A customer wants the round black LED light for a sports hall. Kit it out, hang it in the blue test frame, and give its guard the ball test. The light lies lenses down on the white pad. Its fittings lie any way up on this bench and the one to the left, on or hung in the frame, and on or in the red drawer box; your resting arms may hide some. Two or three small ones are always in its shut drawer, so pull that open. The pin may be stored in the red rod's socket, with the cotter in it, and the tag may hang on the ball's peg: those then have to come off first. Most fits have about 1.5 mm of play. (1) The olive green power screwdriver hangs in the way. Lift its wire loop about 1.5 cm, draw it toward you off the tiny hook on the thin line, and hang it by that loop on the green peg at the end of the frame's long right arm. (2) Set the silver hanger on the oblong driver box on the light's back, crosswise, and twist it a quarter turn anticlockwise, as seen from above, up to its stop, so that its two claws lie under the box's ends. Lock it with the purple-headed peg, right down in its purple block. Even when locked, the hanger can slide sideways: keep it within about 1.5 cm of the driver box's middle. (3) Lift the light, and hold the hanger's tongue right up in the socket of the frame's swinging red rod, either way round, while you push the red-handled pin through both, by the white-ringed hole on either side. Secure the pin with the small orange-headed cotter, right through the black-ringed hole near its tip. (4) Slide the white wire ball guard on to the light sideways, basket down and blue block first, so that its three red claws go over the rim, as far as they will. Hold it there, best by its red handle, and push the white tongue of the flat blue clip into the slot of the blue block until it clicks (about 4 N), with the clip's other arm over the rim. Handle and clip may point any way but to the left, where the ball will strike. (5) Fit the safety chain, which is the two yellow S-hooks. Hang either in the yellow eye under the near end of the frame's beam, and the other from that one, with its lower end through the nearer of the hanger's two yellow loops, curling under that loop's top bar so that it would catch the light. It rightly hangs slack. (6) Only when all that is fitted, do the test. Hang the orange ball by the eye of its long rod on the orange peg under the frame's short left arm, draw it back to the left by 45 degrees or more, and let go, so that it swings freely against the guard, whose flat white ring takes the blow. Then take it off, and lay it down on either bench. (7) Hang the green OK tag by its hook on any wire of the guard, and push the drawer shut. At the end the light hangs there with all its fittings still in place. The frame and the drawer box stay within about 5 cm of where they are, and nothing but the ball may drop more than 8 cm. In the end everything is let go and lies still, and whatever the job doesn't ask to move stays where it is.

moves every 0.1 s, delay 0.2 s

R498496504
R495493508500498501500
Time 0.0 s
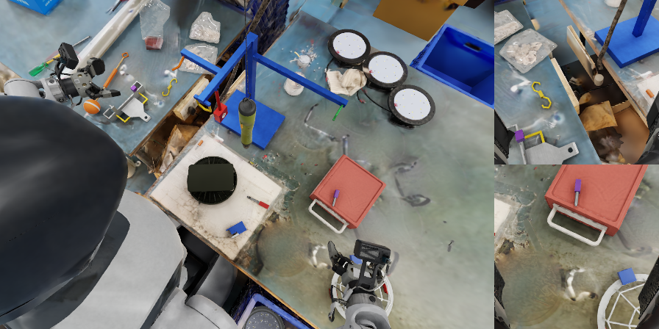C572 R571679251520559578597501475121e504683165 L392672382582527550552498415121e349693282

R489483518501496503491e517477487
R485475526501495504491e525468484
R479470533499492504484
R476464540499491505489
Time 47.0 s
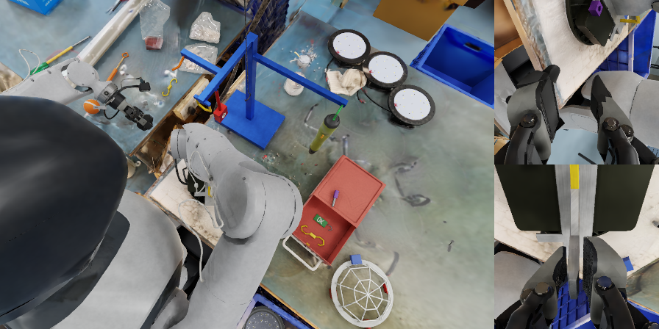C572 R464711310500600500600500503013e504597264 L411706353567560456540421453024e323645321

R500498501500479499500
R501498502500475499500
R500499502500473499500e501502501
R501499501500472499500e504503501
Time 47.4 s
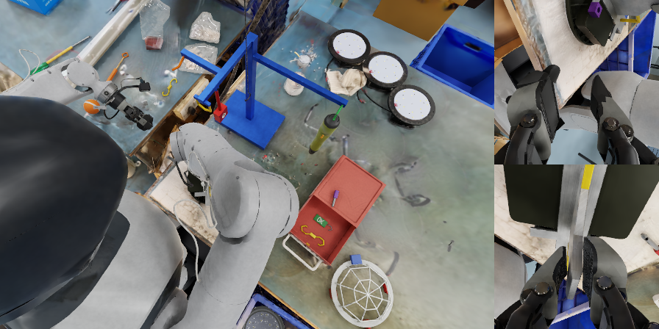C572 R463711310499600500596501528014e502596265 L411706353567560456540421453024e323645321

R497499500500472501500
R499499501500473500500
R500499501500473499500
R501499500500472499500e504504500
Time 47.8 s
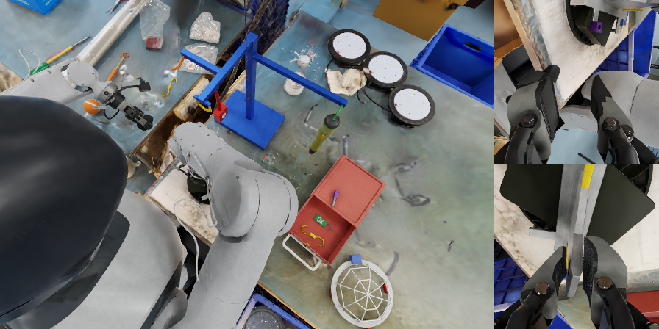C572 R464711311499600500576500565014e502596265 L411706353567560456540421453024e323645321

R501499500500472499500e508505500
R499499499499473501500
R498499500500472501500
R499500500500472500500
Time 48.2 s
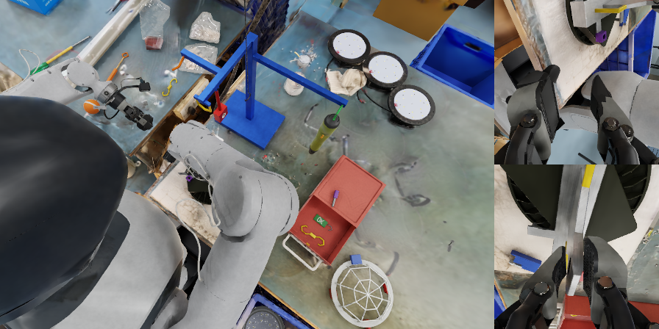C572 R464711311501600500542500591015e503597265 L411706353567560456540421453024e323645321

R499500498500472500500
R499500498500473500500e511508499
R499500497499474501500e514510499
R497500498499479502500
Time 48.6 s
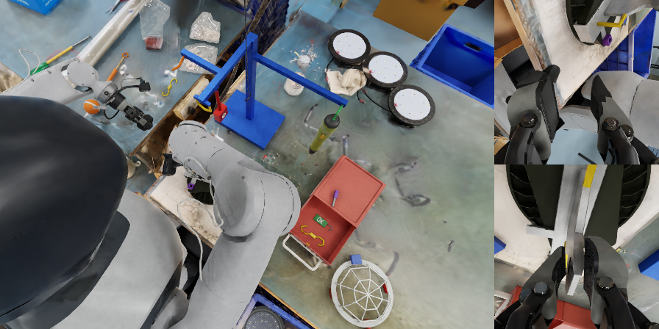C572 R465711311501600500501500600015e504598265 L411706353567560456540421453024e323645321

R498500498500484501500
R498500498500489500500
R498500498500493500500
R498500499500497501500
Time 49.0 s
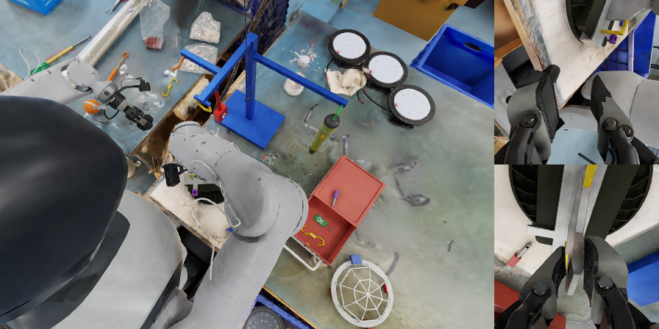C572 R465711311501600500472500596015e507601265 L411706353567560456540421453024e323645321

R498500498
R499500498
hold
hold
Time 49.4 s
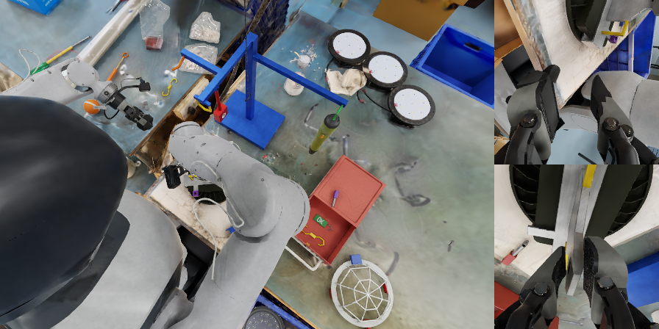C572 R465711311500600500468500595015e508602265 L411706353567560456540421453024e323645321

hold
R499500500500500500515
R499500500500500500515
R500499500500500500510
hold
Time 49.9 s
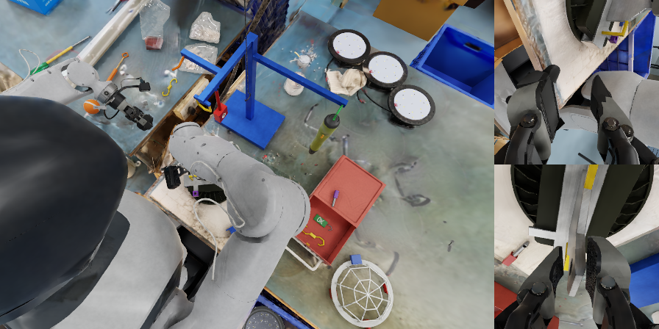C572 R465711311500600500468500595024e508602265 L411706353567560456540421453024e323645321

hold
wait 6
R500494501
R500488501
R504478502502503501500
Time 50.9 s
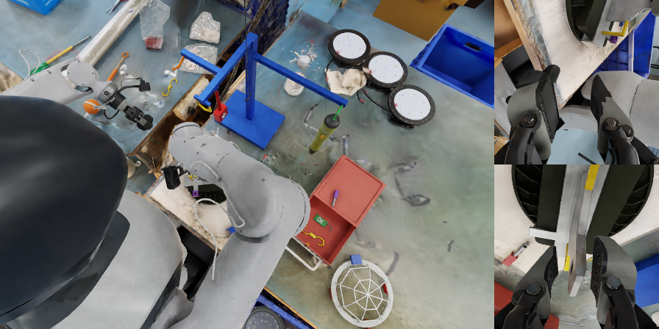C572 R465711311500600500468500595029e509601264 L411706353567560456540421453024e323645321

R509471501503506503500
R525478502507517509500
R539487503510528514500
R551494500510533517500e553502448
